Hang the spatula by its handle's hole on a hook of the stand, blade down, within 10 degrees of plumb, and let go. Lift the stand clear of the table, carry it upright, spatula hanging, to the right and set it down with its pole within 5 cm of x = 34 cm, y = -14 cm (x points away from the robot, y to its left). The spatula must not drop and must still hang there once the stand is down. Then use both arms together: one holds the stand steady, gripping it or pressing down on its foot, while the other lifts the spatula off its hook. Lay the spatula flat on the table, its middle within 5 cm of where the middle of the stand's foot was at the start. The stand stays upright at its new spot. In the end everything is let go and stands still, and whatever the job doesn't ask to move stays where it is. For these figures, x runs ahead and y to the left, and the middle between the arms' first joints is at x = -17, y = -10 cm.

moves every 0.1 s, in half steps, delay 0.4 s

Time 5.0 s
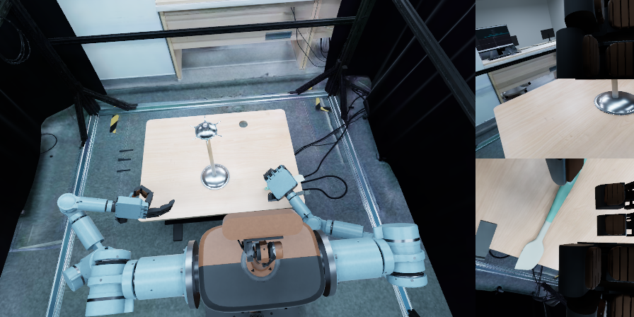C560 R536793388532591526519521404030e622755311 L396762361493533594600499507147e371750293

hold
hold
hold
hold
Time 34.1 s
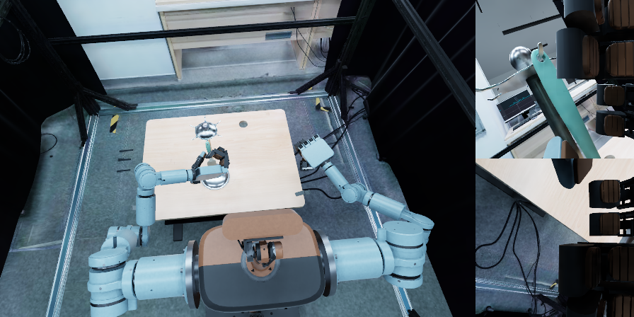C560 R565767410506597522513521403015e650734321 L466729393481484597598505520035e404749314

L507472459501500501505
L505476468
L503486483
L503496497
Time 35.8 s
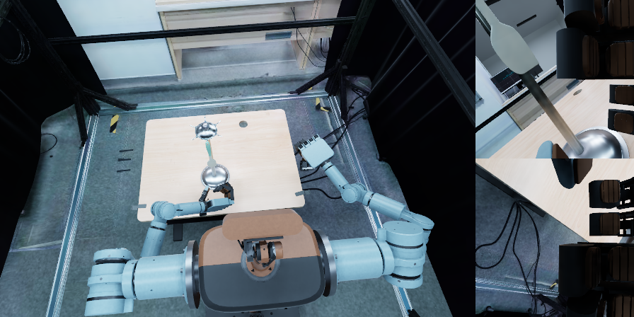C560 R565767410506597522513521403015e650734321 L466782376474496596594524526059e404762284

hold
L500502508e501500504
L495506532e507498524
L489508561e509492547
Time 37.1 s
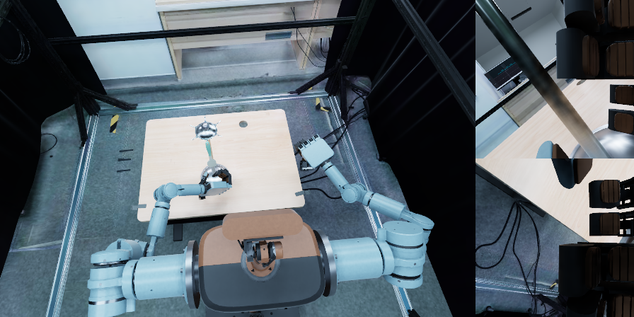C560 R565767410506597522513521403015e650734321 L463788399474498597593527526059e409757301

hold
hold
L501500510499500499484
L501500521497500500484
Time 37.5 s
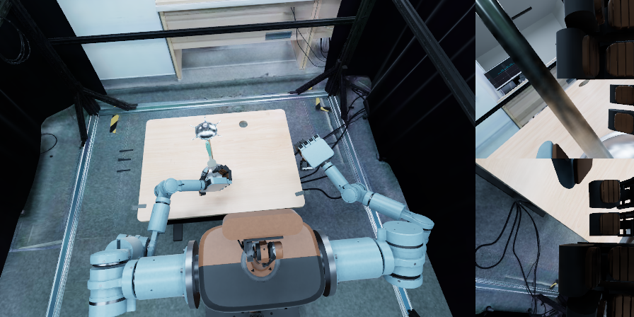C560 R565767410506597522513521403015e650734321 L463787404474498597593526526059e410754306

L501496518
L500496508500500500487
L499500501500500500486
hold
hold
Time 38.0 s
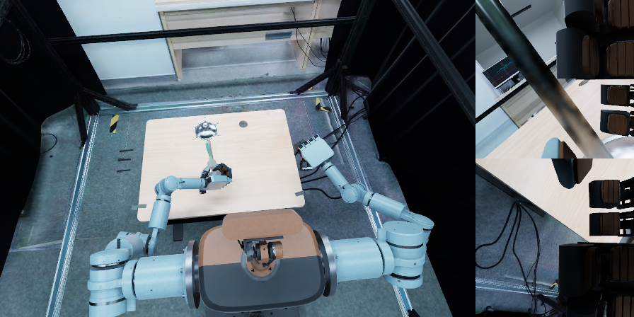C560 R565767410506597522513521403015e650734321 L463787406474500597593526525042e410753308

hold
hold
L500500500500500500490
L500500500500500500490
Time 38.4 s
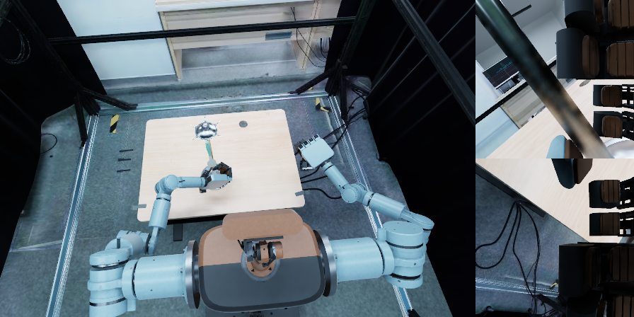C560 R565767410506597522513521403015e650734321 L464787407474500597593526525028e411753308

hold
hold
hold
hold
L500500500500500500491
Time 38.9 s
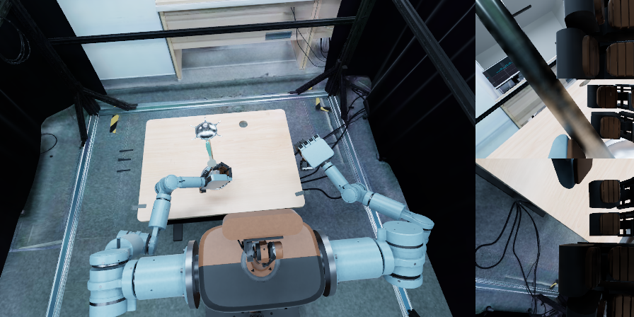C560 R565767410506597522513521403015e650734321 L464787407474500597593526525020e411753308

L500500500500500500491
hold
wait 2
L500496500
L500492500
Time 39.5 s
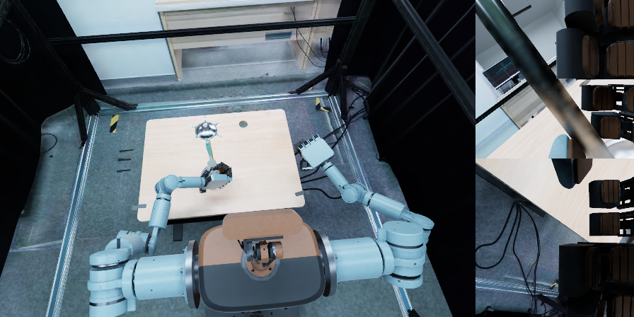C560 R565767410506597522513521403015e650734321 L464787407474499597593526525016e411753309

L500484500
L500478500503500500500
L501470501
L501468501
L501466501503502500500
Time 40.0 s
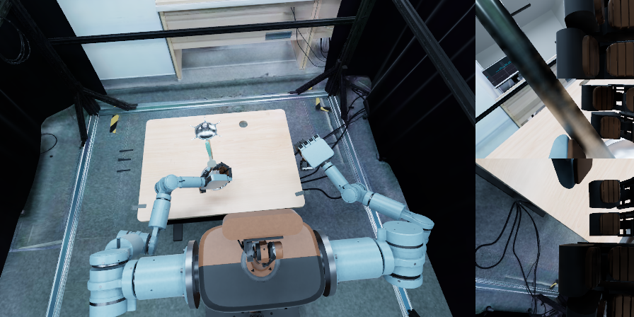C560 R565767410506597522513521403015e650734321 L463786406474500597593527525015e411753309

L499468501
L499482501
L501494501
hold
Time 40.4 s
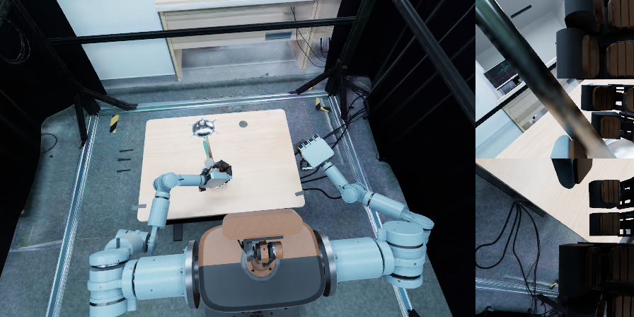C560 R565767410506597522513521403015e650734321 L464780406474499597593526525015e410752309

hold
L510502504500498500500e507498501
L539510515499494499500e528494509
L578518519496490496500e552486516
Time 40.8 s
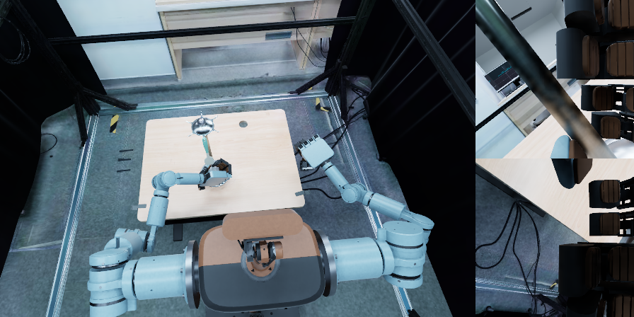C560 R565767410506597522513521403015e650734321 L463777406474499597593526525015e409752310

L609520517496490496500e569478519
L627516510499492499500e579470521
L633508499501494501500e579464518
L623498491503498503500e572462513
L598492488506500503500e556468509
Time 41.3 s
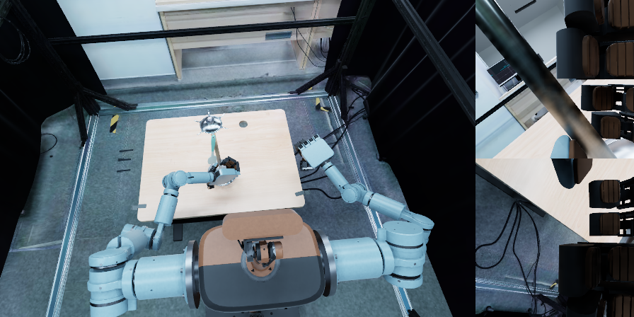C560 R565767410506597522513521403015e650734321 L472780409469501595592526530015e415750312

L561490491506500503500e534480503
L523494495e513492502
L504498499
L501498501
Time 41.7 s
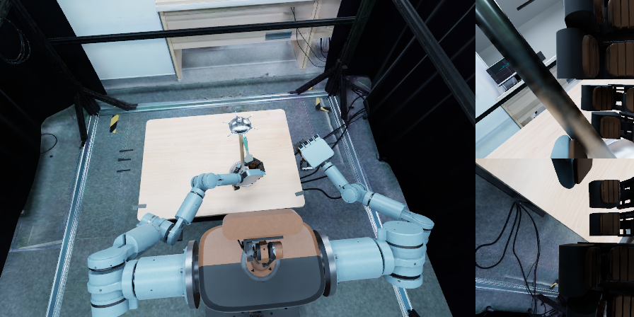C560 R565767410506597522513521403015e650734321 L501783410464500593590526535015e432743316

hold
hold
L500504500
L500510500
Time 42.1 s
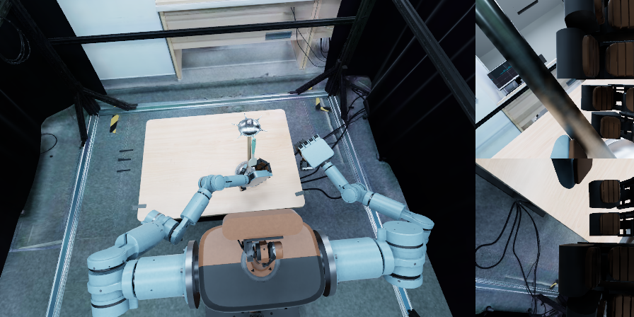C560 R565767410506597522513521403015e650734321 L506782409464498593590527535015e436740316

L500510500
L500508500
L500508500
L501508499
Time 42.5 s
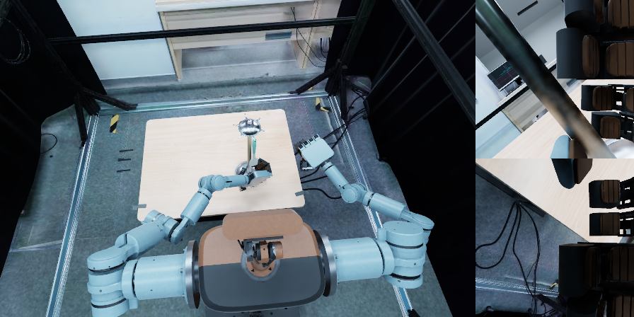C560 R565767410506597522513521403015e650734321 L506782409464498593590527535015e436740316

L500506500
L501504501
L501504501
L500504500
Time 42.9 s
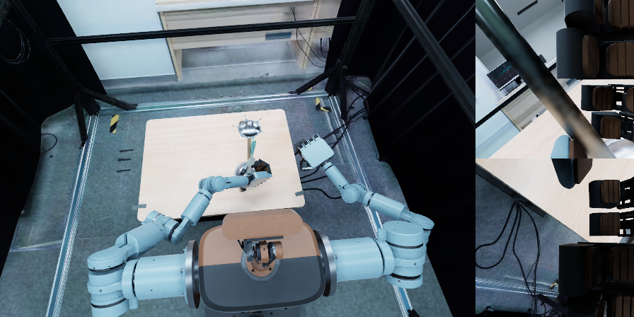C560 R565767410506597522513521403015e650734321 L506784409464498593590527535015e436741316

hold
L500502500
L500504500
L500504500
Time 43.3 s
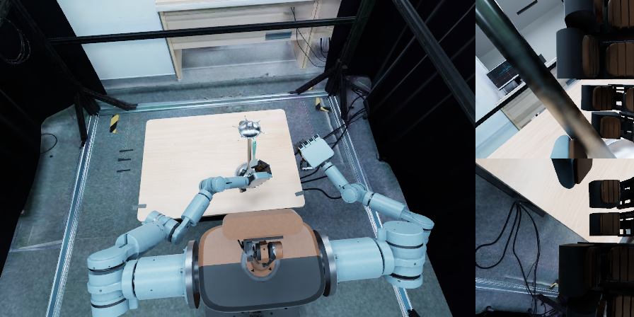C560 R565767410506597522513521403015e650734321 L506786409464498593590527535015e437740316

L500504500
L500502500500500500512
L500500500499500499512
L500498500499500499523
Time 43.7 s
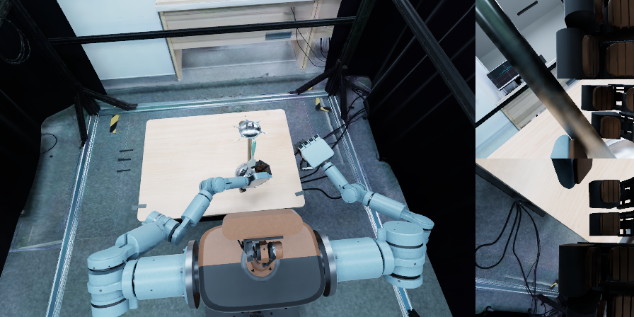C560 R565767410506597522513521403015e650734321 L506786409464497593590527535015e437740316

L500498500500500500519
L500496500500500500528
L500492500500500500522
L500494500500502500508e490498507
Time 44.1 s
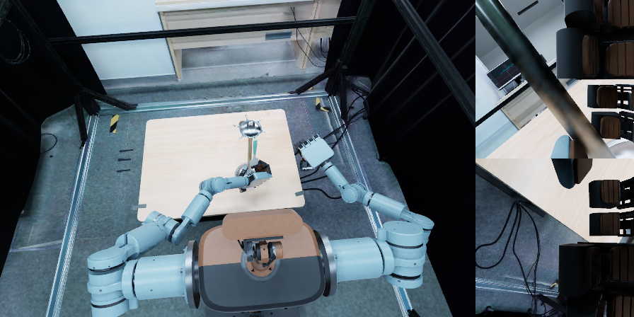C560 R565767410506597522513521403015e650734321 L506786409464498593590526535020e437740316

Le490498507
hold
hold
L504500490e500506494
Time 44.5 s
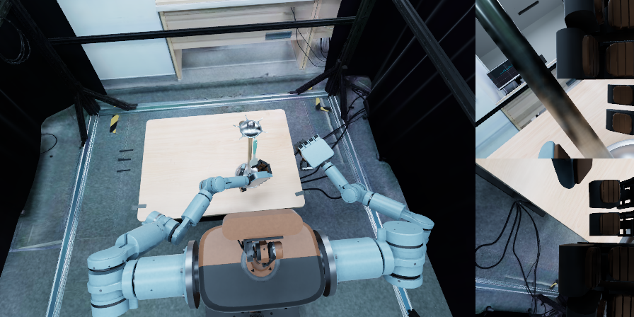C560 R565767410506597522513521403015e650734321 L506785409464498593590526535055e437740316

L514504466e499518479
L525504439e496528465
L529502427e495532458
L529496430e496528462
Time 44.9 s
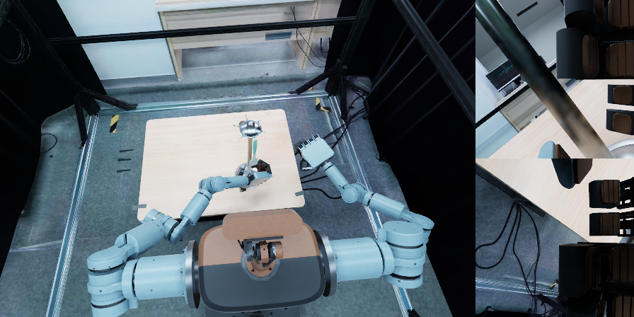C560 R565767410506597522513521403015e650734321 L506785409465498594590526535055e436741316

L519496451e497518475
L507498482e499508490
hold
hold
